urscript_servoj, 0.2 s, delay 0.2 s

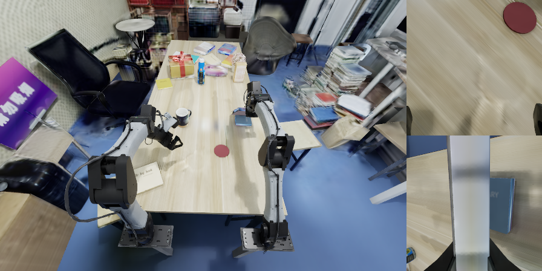R joints 5 139 142 -55 16 95, 610 -244 171, 61 -22 -76, -78 2 -63, 18. L joints 1 95 77 -47 32 34, 386 170 162, 37 -52 -77, -68 -72 16, 97. Camera -113 34 802, 64 -1 -77, 2 -100 3
servoj([0.0833, 2.4340, 2.4809, -0.9529, 0.2767, 1.6565]) # right
rq_move(208) # right
servoj([0.0246, 1.6601, 1.3418, -0.8249, 0.5533, 0.5971]) # left
rq_move(2) # left

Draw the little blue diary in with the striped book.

servoj([0.0983, 2.1936, 2.1097, -1.0191, 0.3086, 1.6715]) # right
rq_move(255) # right
servoj([0.0246, 1.6601, 1.3418, -0.8249, 0.5544, 0.5971]) # left
rq_move(1) # left
